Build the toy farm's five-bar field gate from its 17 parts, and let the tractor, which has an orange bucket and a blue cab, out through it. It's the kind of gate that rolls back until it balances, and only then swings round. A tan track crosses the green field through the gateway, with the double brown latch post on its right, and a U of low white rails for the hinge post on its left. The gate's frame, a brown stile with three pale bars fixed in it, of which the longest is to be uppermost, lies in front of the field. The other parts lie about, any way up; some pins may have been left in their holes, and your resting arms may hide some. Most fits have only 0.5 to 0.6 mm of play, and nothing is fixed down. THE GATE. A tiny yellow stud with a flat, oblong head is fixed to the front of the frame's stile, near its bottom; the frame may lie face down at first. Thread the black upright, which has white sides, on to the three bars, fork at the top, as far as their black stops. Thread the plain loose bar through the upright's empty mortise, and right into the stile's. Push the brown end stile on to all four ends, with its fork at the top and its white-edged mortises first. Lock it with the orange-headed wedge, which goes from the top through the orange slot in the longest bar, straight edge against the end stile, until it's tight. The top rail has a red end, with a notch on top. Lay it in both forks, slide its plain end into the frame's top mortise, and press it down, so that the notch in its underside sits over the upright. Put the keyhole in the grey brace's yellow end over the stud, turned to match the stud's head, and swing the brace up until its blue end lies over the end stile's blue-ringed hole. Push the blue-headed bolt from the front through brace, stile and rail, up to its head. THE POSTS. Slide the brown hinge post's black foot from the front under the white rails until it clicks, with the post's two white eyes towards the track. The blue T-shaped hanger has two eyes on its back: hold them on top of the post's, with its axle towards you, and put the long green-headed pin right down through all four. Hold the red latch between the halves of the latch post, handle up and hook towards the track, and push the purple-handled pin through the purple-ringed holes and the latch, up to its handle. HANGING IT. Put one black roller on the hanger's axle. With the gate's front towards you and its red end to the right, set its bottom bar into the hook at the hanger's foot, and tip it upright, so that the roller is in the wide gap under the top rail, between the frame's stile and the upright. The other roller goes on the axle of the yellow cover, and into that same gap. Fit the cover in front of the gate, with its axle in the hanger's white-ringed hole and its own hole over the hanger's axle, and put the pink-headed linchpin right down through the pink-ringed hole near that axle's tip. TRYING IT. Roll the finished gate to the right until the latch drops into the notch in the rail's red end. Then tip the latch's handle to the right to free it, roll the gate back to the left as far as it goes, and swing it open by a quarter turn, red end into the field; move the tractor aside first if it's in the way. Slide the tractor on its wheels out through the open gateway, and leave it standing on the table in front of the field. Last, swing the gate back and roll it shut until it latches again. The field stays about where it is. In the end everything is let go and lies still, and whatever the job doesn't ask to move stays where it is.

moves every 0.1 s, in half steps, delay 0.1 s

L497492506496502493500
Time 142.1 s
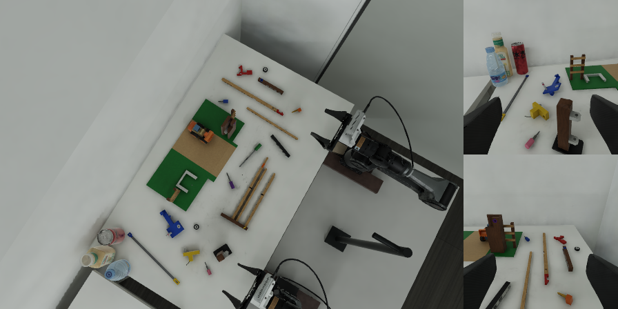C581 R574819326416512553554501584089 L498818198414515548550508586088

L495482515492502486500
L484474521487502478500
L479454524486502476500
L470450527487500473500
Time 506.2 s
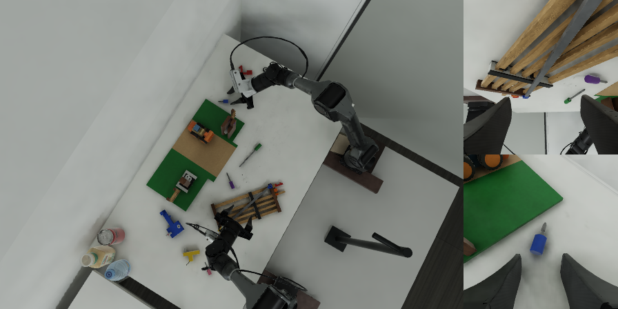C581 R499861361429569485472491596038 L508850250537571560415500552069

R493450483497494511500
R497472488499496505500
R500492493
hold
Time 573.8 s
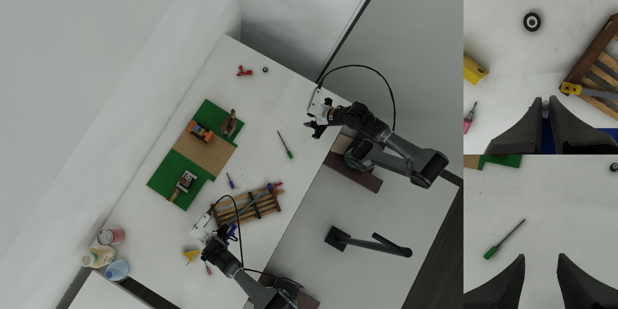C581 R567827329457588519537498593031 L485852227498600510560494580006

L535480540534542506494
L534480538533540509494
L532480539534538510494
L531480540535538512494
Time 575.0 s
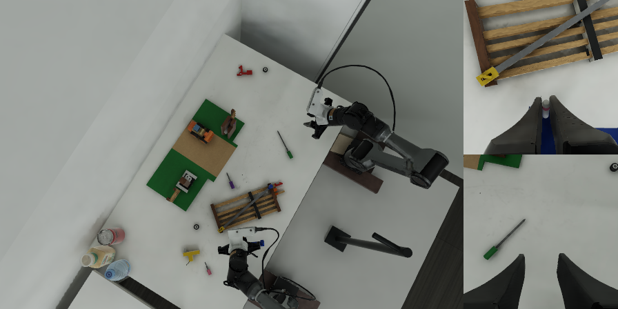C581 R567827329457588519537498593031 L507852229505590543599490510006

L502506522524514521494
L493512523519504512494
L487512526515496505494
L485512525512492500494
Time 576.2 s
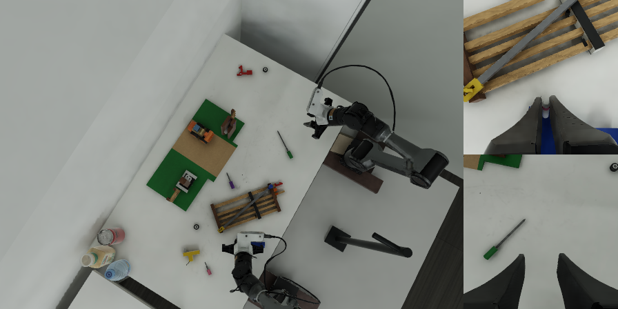C581 R567827329457588519537498593031 L509859230500585552600502498006

L492502514504492495494
L492502514504492495494
L492502514502492496494
L494502513502492496494
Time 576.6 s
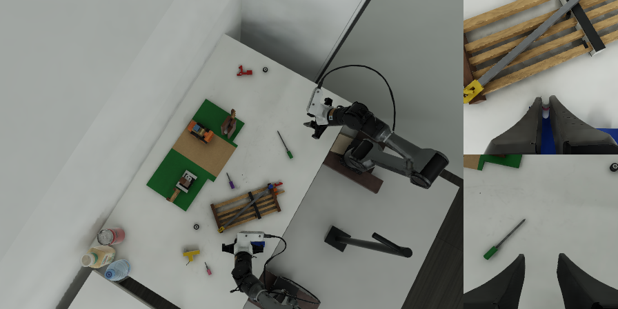C581 R567827329457588519537498593031 L509859231500585553600501498006

L494502510501494497494
L495502508
L495500508
L495500508
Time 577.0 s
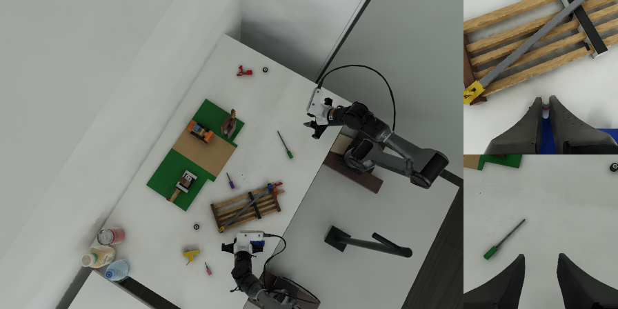C581 R567827329457588519537498593031 L508859231499585553600501500006

L495502508
L495502508
L495500508
L495500508
L495502508
L495502508
L495500508
L497500506
L497502506501496497519
L497502506501496497519
L497500506502498499513
L498492508
L497492506
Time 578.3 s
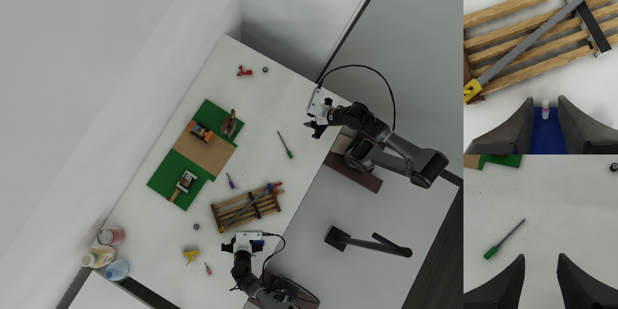C581 R567827329457588519537498593031 L508860231500585552600500501023

L499492505
L501484502503500498500
L503478498
L504466491
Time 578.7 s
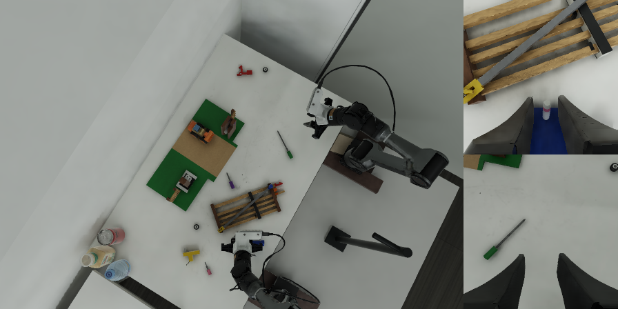C581 R567827329457588519537498593031 L508860231499585552600500502023

L504458486
L501466490
L501480495
L501492497
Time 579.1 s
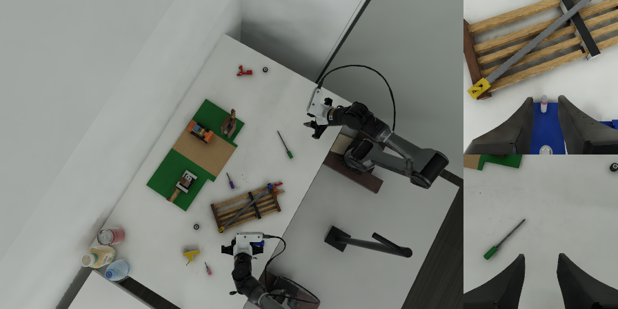C581 R567827329457588519537498593031 L509855230500585553600499501023

L499494498
L499494498
L500496500
hold
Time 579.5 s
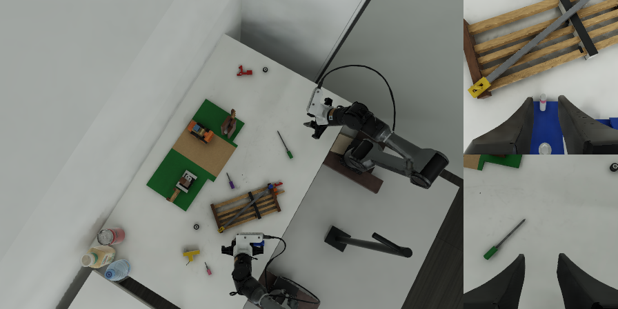C581 R567827329457588519537498593031 L509854230501585553600499501023

hold
hold
L499478498500504500513
L501456497498506501513
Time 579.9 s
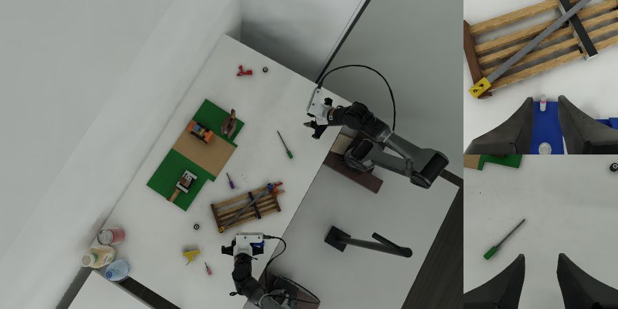C581 R567827329457588519537498593031 L509854230501585553600499501026

L504450500493518504506
L511458503487528510500
L510476506483536515500
L508486509480540517500
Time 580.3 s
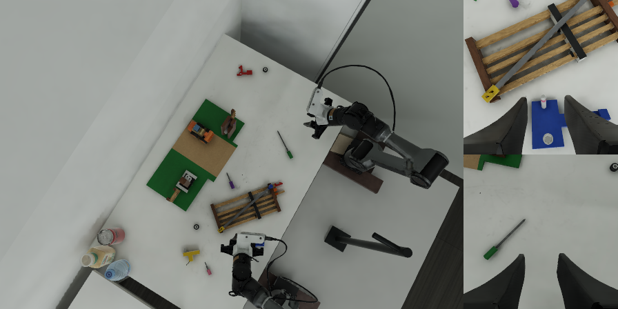C581 R567827329457588519537498593031 L509846230503587550599502490036

L503494512481540518500
L499500514480540521500
L497508515481540523500
L495510519482540525500
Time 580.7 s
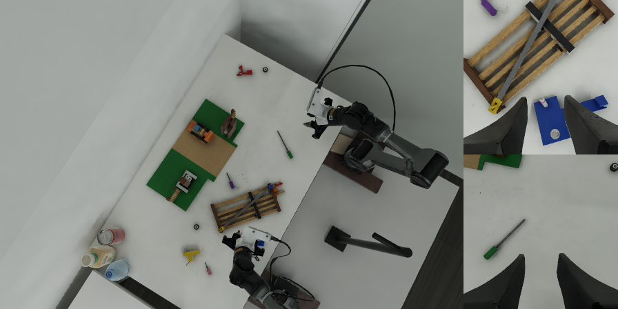C581 R567827329457588519537498593031 L511844232505592539594509466036

L493510523484540524500
L490508527485540525500
L489508532487540529500
L487506538489542529500
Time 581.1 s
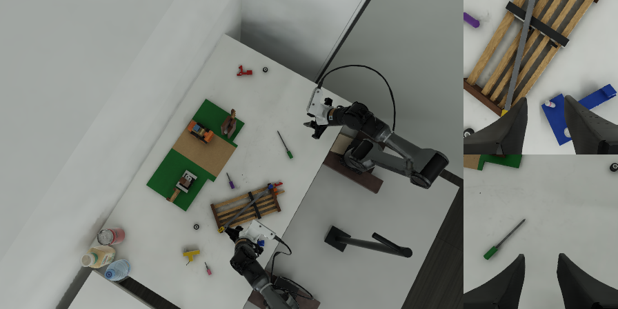C581 R567827329457588519537498593031 L511845234503596529581515444036

L488506535492536526500
L487504533495530524500
L489504529498528520500
L489502529498526520500
